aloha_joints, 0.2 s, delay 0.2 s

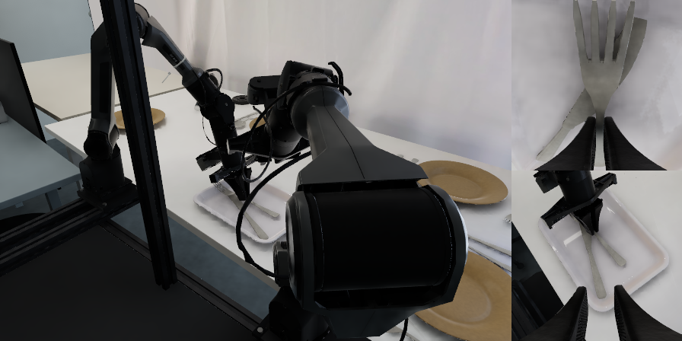R joints 44 40 -34 15 51 -16, 113 -129 222, 38 55 -75, 82 -57 0, 20. L joints -46 103 -46 -48 32 -100, 198 25 31, -4 -39 -92, 99 10 -8, 6. Camera -320 -487 510, 65 58 -49, 67 -74 0
[-0.806, 1.791, -0.810, -0.840, 0.552, -1.754, 0.06, 0.764, 0.695, -0.596, 0.265, 0.898, -0.282, 0.20]

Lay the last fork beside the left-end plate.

[-0.800, 1.652, -0.886, -0.656, 0.709, -1.981, 0.00, 0.764, 0.695, -0.596, 0.265, 0.898, -0.282, 0.20]
